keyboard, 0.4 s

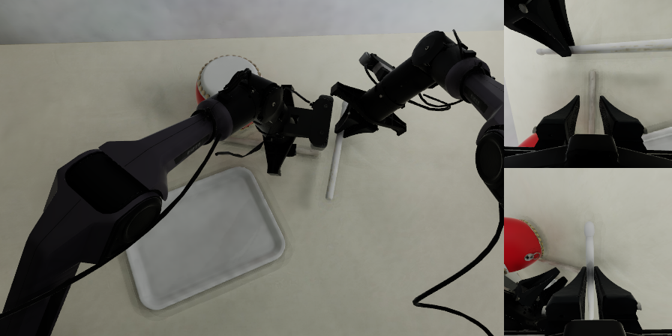R 181 658 439, -48 88 0, 85 47 -23, 12. L 77 661 410, 35 91 22, -17 29 -94, 35. Camera 706, 0 88 47, 100 0 0

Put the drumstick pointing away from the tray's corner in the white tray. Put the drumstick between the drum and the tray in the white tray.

R> d10 s2 e1 j1 x12 L> d3 f1 w4 k5 e1 l1
